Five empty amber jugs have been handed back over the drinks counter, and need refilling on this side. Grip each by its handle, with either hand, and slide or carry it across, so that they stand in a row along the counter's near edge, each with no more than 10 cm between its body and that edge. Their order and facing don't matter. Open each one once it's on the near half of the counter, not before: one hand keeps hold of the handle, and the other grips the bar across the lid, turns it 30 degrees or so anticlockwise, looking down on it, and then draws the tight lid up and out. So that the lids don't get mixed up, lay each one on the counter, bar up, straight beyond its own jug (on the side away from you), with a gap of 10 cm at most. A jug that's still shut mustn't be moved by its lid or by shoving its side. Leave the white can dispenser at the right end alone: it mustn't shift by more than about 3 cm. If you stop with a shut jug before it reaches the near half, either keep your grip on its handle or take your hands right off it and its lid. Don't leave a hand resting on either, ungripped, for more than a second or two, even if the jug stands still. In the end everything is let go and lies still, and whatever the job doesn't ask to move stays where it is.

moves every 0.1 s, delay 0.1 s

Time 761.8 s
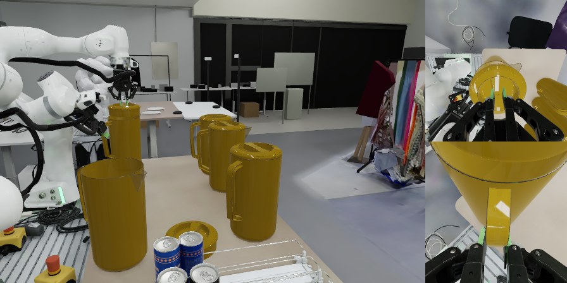C515 R383580567535577554584500446020e352514417 L398551589500600500594500533022e295501529

R502500500
R502500500
R502500500
R502500500
R502500500
R502500500
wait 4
R500500500500500500537 L506499502
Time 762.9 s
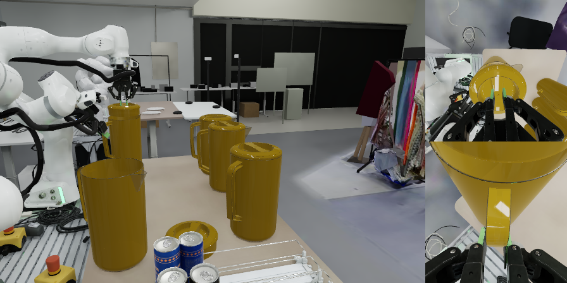C515 R383580567535577554584500445020e352514417 L398550589500600500594500534022e298499531

R500500500500500500537 L513498503500502500490
R500500500500500500537 L531496508500505500490
R499499500500500500528 L543495512500508500490
R499495499500500500519 L557496516500510500490
R499492498500500500509 L562498517500510500490
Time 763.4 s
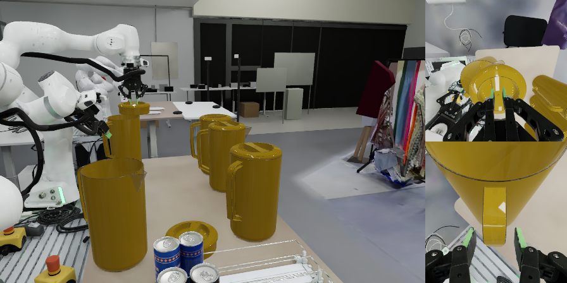C515 R384580567535577554584500445057e352514417 L416549594500600500597500523022e308493539

R497485496 L562509516500511500490
R496480494 L557519515500511500490
R496470491 L548535513500510499490
R498465489 L541545511500509499490
R501466485 L528557507500507500490
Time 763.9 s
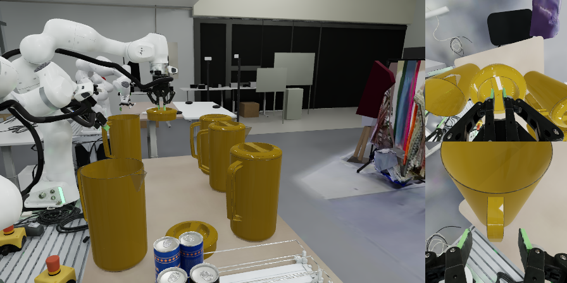C515 R382565564535577554584500445058e353508411 L445566601500600499600500503022e332487556

R504472482500500499500 L519562505500505500490
R510479474501499499500 L508564502
R513482468502499499500 L503564501
R517487463502499499500 L500562499
R518490462502500498500 L501560499
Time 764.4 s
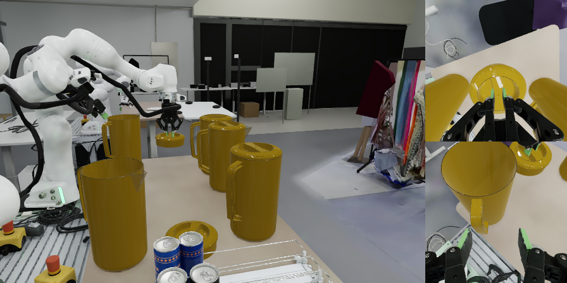C515 R389555550536574556584500446058e356498398 L449600602499600499600501500022e344488564

R516494467 L501547500
R514496471502500499500 L501537500
R512497478 L501523500
R510499480 L500517500
R509498483 L500510500
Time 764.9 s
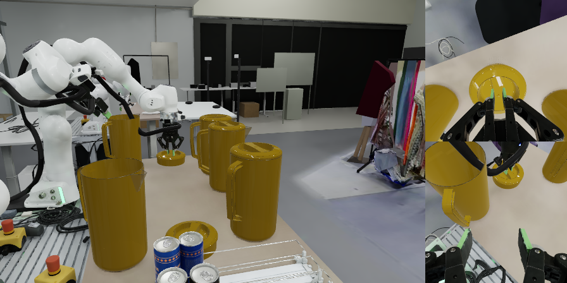C515 R396552537537573558584500446058e361491384 L449616602500600499600500500022e351490569

R509498483 L499506500
R512500480501499500500 L500503500501500500522
R515500477 L500502500501500500522
R521500471 L500501500500500500522
R522500467500500499500 L500501500500500499515
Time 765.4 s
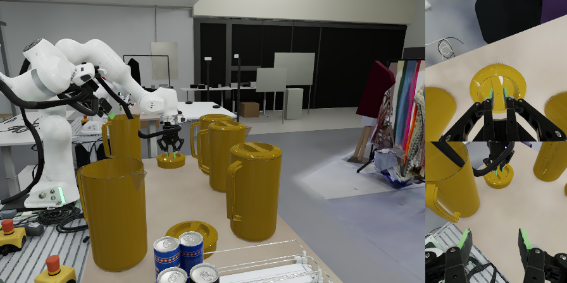C515 R404551527537572559584500446058e360489376 L449617602499600500600501500037e351490569

R527500464 L500494500500500499507
R528501462500501500500 L499488499
R530502463 L498472499
R529502464 L499461499
R529503465500500500500 L499445499
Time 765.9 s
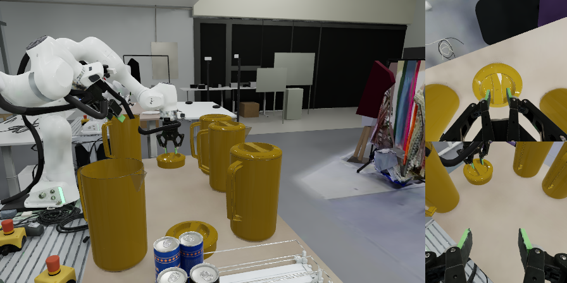C515 R420551508538572558583500445058e357489363 L449607603501600500600499500044e347488566

R530503464499501500500 L498437498
R530503465 L498432498
R530503466499501501500 L499434498
R530503466 L500439498
R530503466499501500500 L500442498500502501500
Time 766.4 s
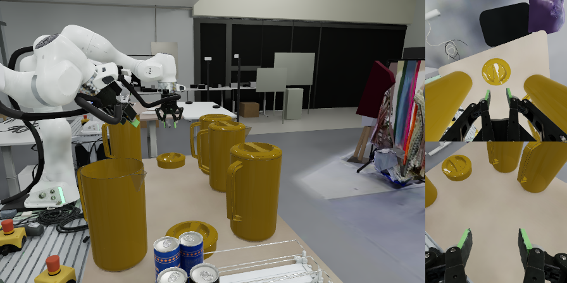C515 R438551489540572557582500443058e358489353 L449572602501600500600499500044e337487560

R530504466 L499454494502508501500
R531504467499501500500 L500464492503512500500
R531504467499501501500 L501475485506521499500
R531503467499501501500 L501478482508529498500
R530503467498501501500 L501482476509532497500
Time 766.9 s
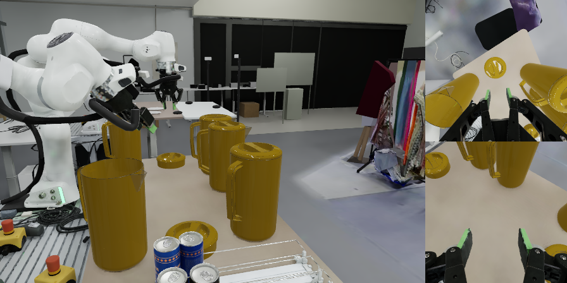C515 R457552469541573555580500439058e360490345 L450551595504599510592500461044e330487556

R531503467498501501500 L502487478509534495500
R531504468498501501500 L502490479508534493500
R532504467499501500500 L502490478507534493500
R531504468499501500500 L501490477506534492500
R531504468499501501500 L502490476505535491500
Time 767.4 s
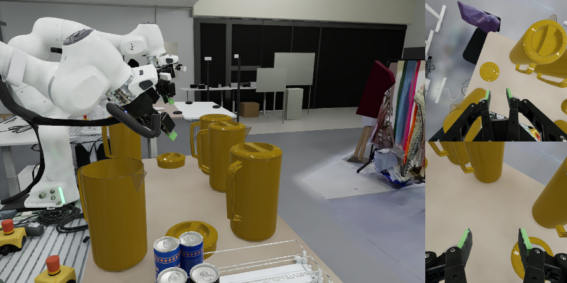C515 R473553453542574552578500437058e362490342 L452545584523596516554501416044e318488553

R532504468498502501500 L502492477503534490500
R534503469 L502492478501533490500
R534504470498501501500 L502492478500532490500
R534505469 L502492478499531491500
R533505471499501501500 L501491478498531491500
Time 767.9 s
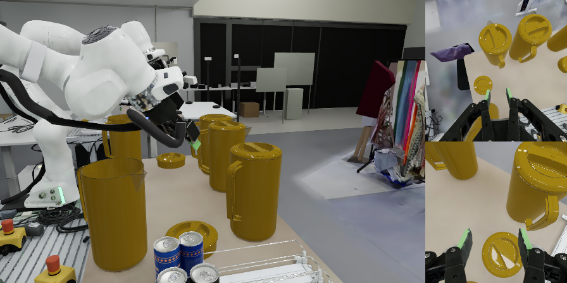C515 R491554435543576550575500434058e367489341 L453539572545590498494501400044e307490558

R532507473 L502491478497530491500
R527509478498501501500 L502492479496529491500
R525510482 L502492478496529492500
R519511490 L502492482495525494500
R515513494 L501493485495521495500
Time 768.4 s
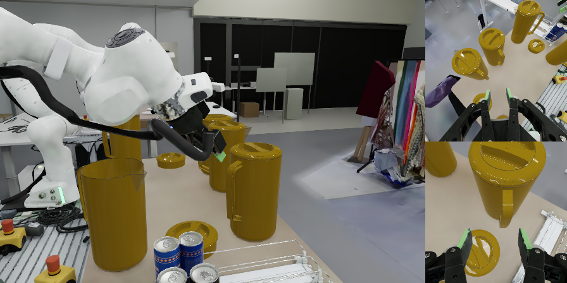C515 R505559423543577548574500433058e374488342 L454534561548582468444500417044e304491568

R508510500500500500500 L501496491497514497500
R504507502 L501498494498508498500
R501503502 L501498497499503499500
R501503501
R501502501
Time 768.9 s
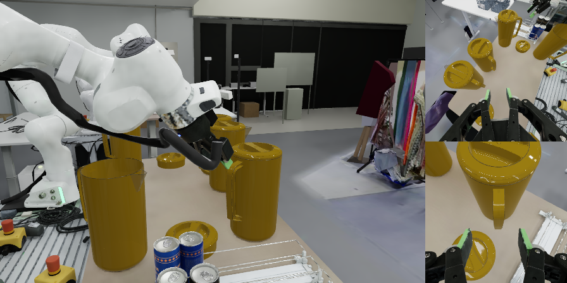C515 R508561422543576548574501432058e378487343 L455533558546579459433500426044e307491573

R500502501
hold
hold
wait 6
R503506503
R506513505
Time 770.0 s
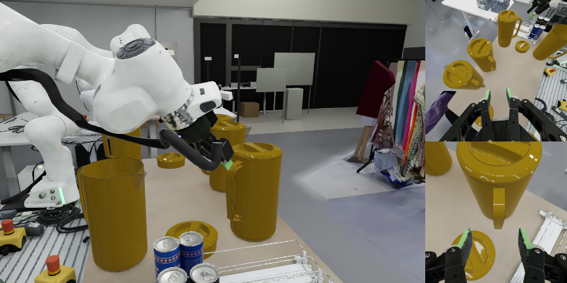C515 R508562423543577548574500433058e380487345 L455533558546579459433500426044e306491573

R512527512
R516536515500501500500
R515533515
R513525513
R508512508
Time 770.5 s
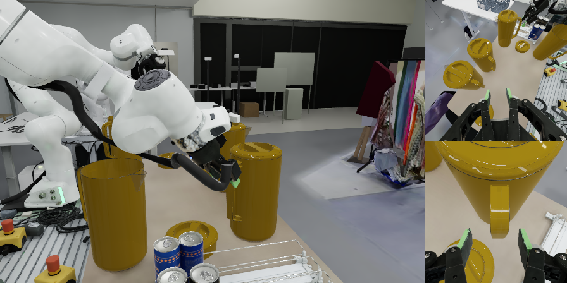C515 R514578430543577546573500432058e390486353 L455533558546579459433500426044e306491573

R506508503
R502503502500500500460
R501502501500500500460
R500501500500500500460
R500500500501500500460
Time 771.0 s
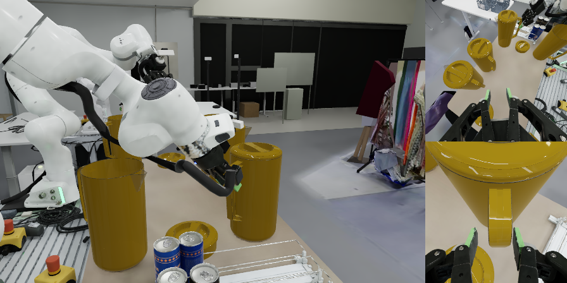C515 R516580431544577547573500432029e394486356 L455533558546579459433500426044e306491573

R500500500501500500465
R500500500500500500475
R499500501500500500479
R499500500500500500480
R499500500500500500479
hold
R497499506 L499501500
R494499512 L498501499501501501500
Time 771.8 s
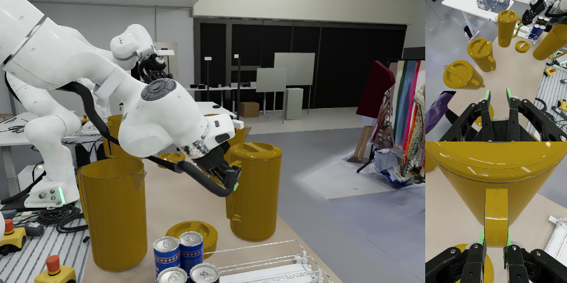C515 R515580431544577547573500432020e394486357 L455533558546579459433500426044e306491573

R487498526500502500490 L496500499501502501500
R483497535500504500490 L494500499502503502500
R477497542500504500490 L491500499503503503500
R475498541500504500490 L489500498503504504500
R473498535500504500490 L487500496504505504500
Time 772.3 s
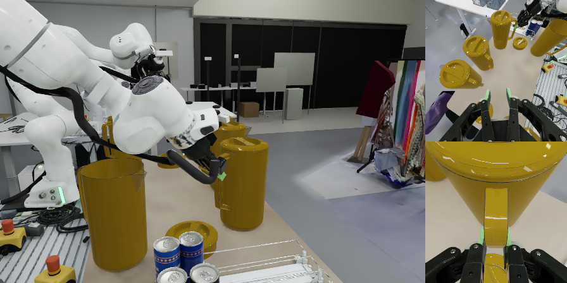C515 R505579450546577545570500429020e391485363 L451534557541582459429500430044e306491573

R472498531500504500490 L486500497505505504500
R468498527500504500490 L483501496506506505500
R464498526500503499490 L481501496506507506500
R455498524500503499490 L479502495507508506500
R450498523 L478502495508508505500
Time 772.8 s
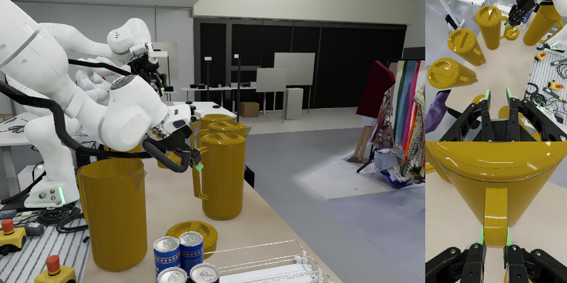C515 R487579466548577543566501425020e382485368 L442535554528589463420500440044e305491573

R447498522 L474503494509509506500
R447498521 L473504494510510506500
R449498522 L474505494510510506500
R449498523499500500490 L474506494510510505500
R451498526499499500490 L474506495510509505500
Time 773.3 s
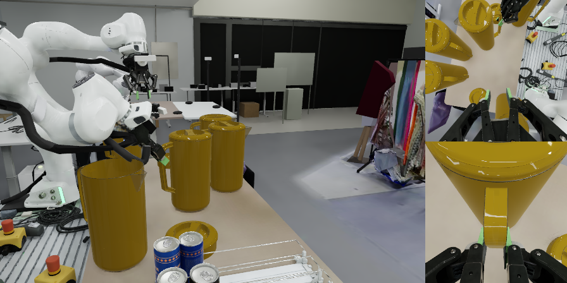C515 R455579481547577543567500426020e367487368 L427538550511597476409500458044e302492573

R452498527500499500490 L476507496509508504500
R453499530500499499490 L479508496508508504500
R454499530 L480509496508507503500
R455499532500500499490 L481508496508507502500
R455498533 L482508497508506502500
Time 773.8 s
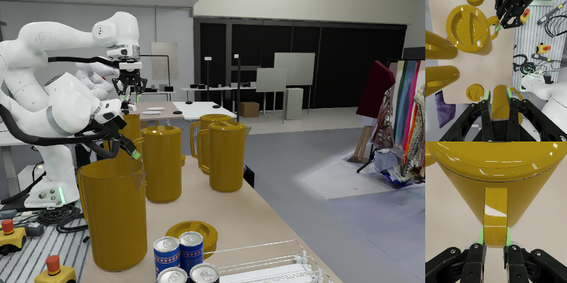C515 R431579496546577544569500427020e358489371 L417541547504599488404500471044e299493573

R456499534 L485509499506505502500
R457499535 L488510498506505502500
R457500537 L489510498505504501500
R458500537 L490509498504503501500
R460501536 L493509500503502500500
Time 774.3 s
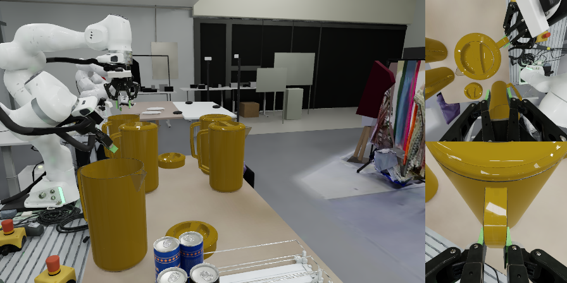C515 R406579514546577545569500428020e354492379 L410546546500600497402500479044e296495573

R462501535 L496510501503502500500
R470502528 L498509500
R478501522 L499507500
R487501513 L499504501
R491501510 L499503501
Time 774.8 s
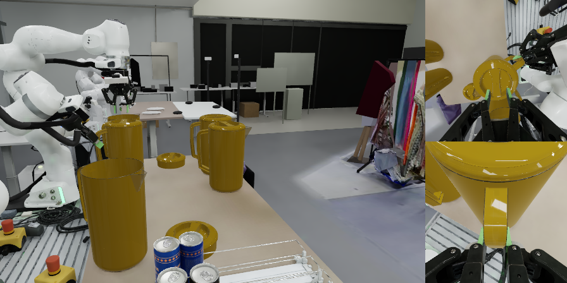C515 R390580528547576544569500428020e351495387 L408551545500600499402500481044e294496574

R498501504
hold
R502501499
R502501499
R502501499
R502501499
R502501499
R502501499
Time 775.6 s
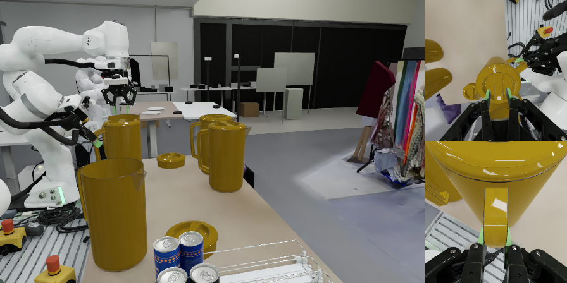C515 R390580529547577544569500427020e350496389 L408551546500600499402500481044e294496574

hold
hold
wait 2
L499507501
L497514502
L497522501
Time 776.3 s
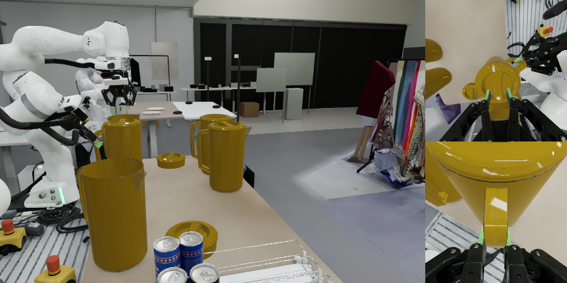C515 R390580529547576544568500427020e350496389 L408553546499600500402499481044e293496574

L499524501
L500518501
L501511500
L500504500500500500460
L500503500500500500460
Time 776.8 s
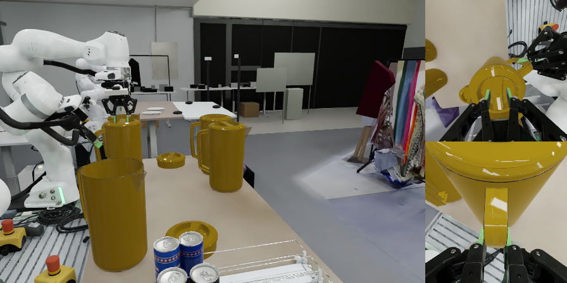C515 R390580529547576544568500427020e350496389 L407561546500600500402500481041e292497574

L500502500500500500460
L501501500500500499468
L500501500500497500477
L499501500500493500478
L499501499500485500478
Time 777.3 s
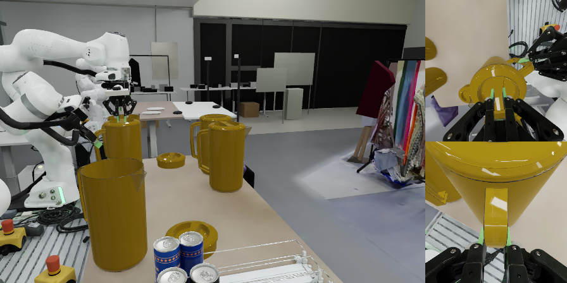C515 R390580529547577544569500427020e350496389 L408561546500600500403500475021e292497573

L499501499500479500478
L499501499500475500490
L499501499499472500490
L499501499499476500490
L499501499500481500490
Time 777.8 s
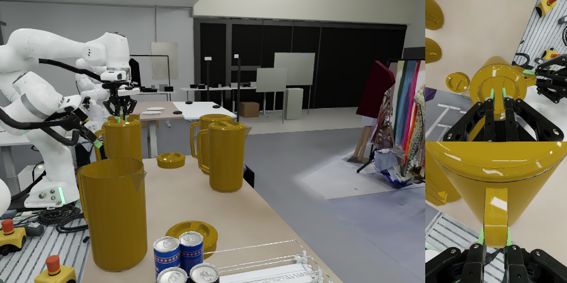C515 R390580529547577544568500427020e350496389 L408561546500600500424500435021e291497568

L499501499500488500490
L499501499500493500490
L499497499500497500490
L499493499
L499482499
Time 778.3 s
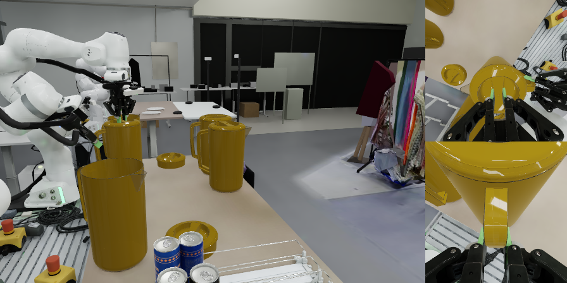C515 R390580529547576544568500427020e350496389 L408560546500600501433500426021e290497565

L499472500
R499502499 L500472500
R498500500 L500481500
R498499501 L501495500
hold
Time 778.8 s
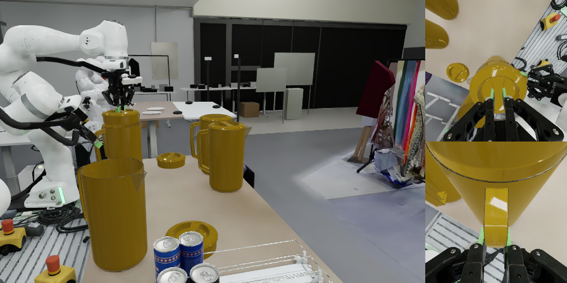C515 R390580528547576544568500427020e350496389 L407550546500600501433500426021e291496565

hold
hold
R499499500500500500538 L507499502
R500499500500501500538 L513499503499499500490
R500500500500501500537 L531497507499497500490
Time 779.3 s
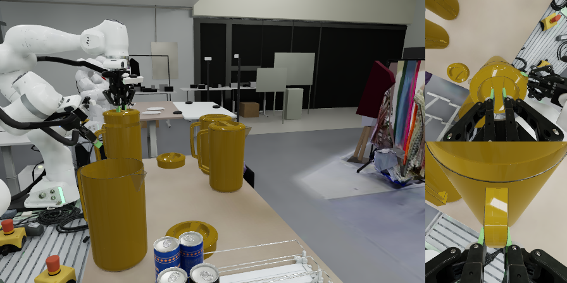C515 R390580529547576544568500427034e350496389 L411550547500600500434500425021e298494564

R501501500500500500528 L544496510500496500490
R500498499500500501518 L558498513501495500490
R499495498500500501509 L563500514500495501490
R497487496 L561510515500495500490
R496481495 L556518515500495500490
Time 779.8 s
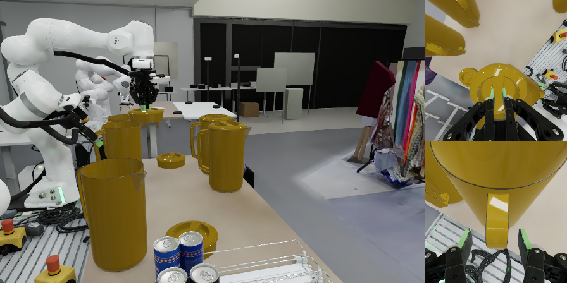C515 R389577529547576544568501427058e350495387 L439551554500600500441500419021e318488562

R496472493 L545535511500495500490
R496467491 L539546510500495500490
R498466488498500501500 L526559507500497500490
R500469487 L516562504500498499490
R506475482497501502500 L506562502
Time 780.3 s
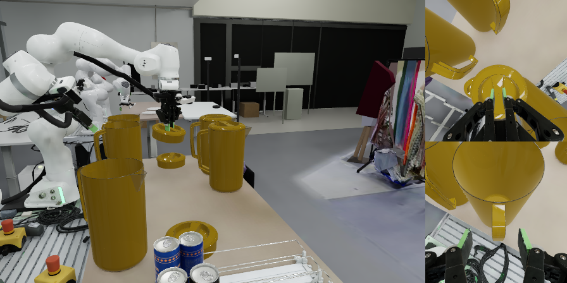C515 R388559524547577543568500426058e353492378 L456581559499600500447500415022e340487562

R509479478497501503500 L503563501
R515483471496501504500 L501562500
R520485466496502505500 L502558500
R523489462495503505500 L502545500
R524491462495503505500 L502535500
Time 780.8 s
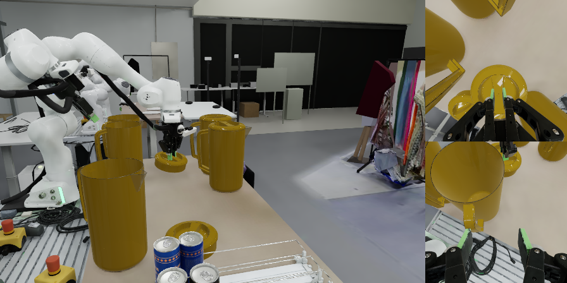C515 R397550510543582537565500424058e354490369 L456609559500600500447500415022e349489562

R526494463495504506500 L501522500
R528494463495504507500 L500517500
R528495464495505507500 L500509500
R528495464495506507500 L500508500
R528496465495506507486 L500505499500500500522
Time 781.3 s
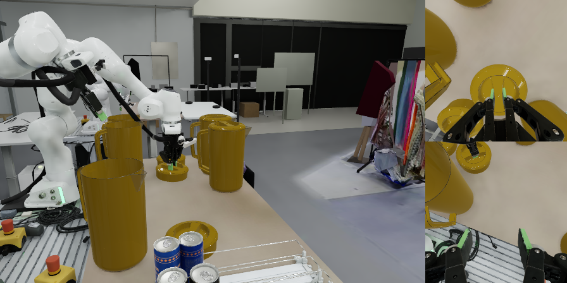C515 R412546491537590525556500417058e353490361 L456616559500600500447500415022e355490561

R529496465495506507486 L500504499500500500522
R529497466495506507489 L500503499500500500522
R528497466496506508500 L501501500500500500515
R529496467496507508500 L500494500500500500507
R530496466496507508500 L500487500
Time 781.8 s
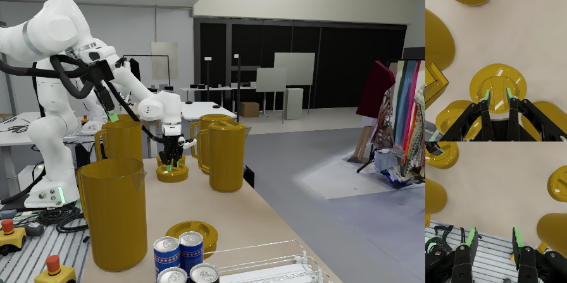C515 R429544473527595514545500411043e355489359 L457617559500600500447500415044e353490561

R529496467496507508500 L499470500
R530497468497507508500 L499458500
R528496471497506508500 L499442499
R525497473497506507500 L499435498
R521498478497505506500 L501432497499498499500
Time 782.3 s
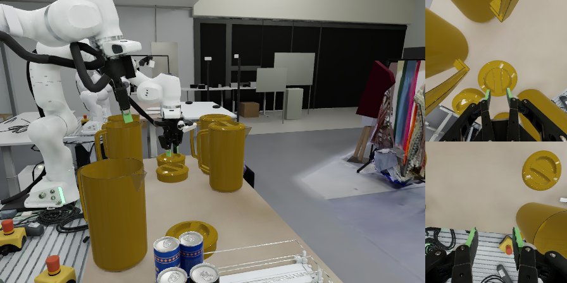C515 R444541456515599506532500405043e359488360 L457592559501600500447500415044e344488562

R519498480498504505500 L502435496498497498500
R514499484498503504500 L505450490496495495500
R512499486499502504500 L508461486495493493500
R507500492499502503500 L515474476493488486508
R505501495 L521478469491484481508
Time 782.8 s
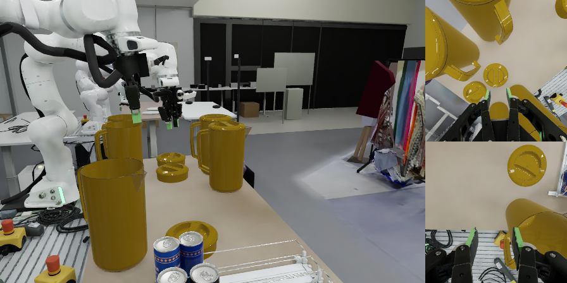C515 R452540448509600503526500403043e363487361 L462565553515599494459500409046e333486562

R501502499 L522484464492482477506
L523486464493480476500
L523489467496482477500
L520493473498484479500
L518502482499488485500
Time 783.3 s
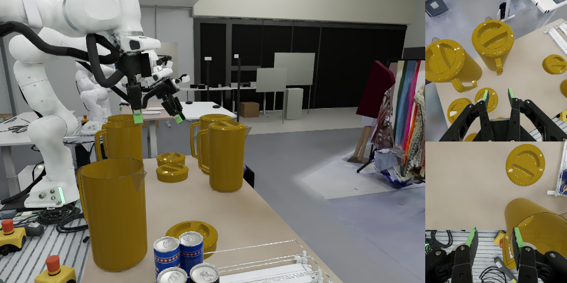C515 R452540448509600502526500403043e363487362 L474557536556583495491500400052e325486559

L516510487500491489500
L513513495500495495500
L510512498
L503506501
hold
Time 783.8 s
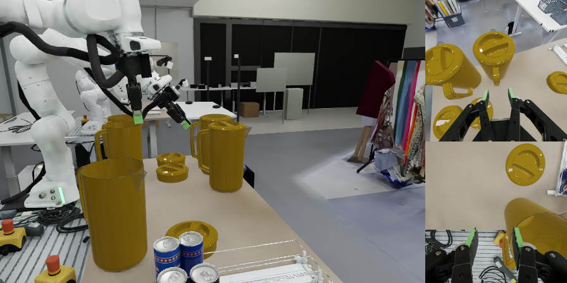C515 R452540448508600502526500403043e364487362 L479562532564577499499500400052e329486555

hold
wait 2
L504507500
L508513500
L517528500
L523536500
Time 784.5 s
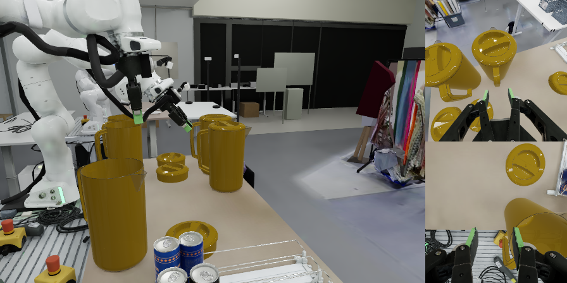C515 R452540448508600502526500403043e364487362 L482567532564577500499500400052e334487556

L523534500
L519525499
L511512499
L507508499
L504504500500500499460
